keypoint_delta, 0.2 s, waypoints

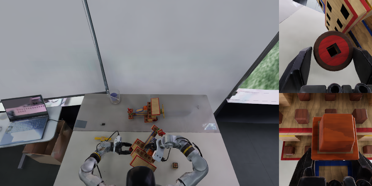R 40 896 326, -66 75 5, -72 -65 24, 31. L -68 943 342, 99 12 -2, 2 -38 -93, 52. Camera 1086, -1 76 65, 100 2 0

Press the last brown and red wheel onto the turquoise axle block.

R500500500478479508522520492 L499502500500514538501484463
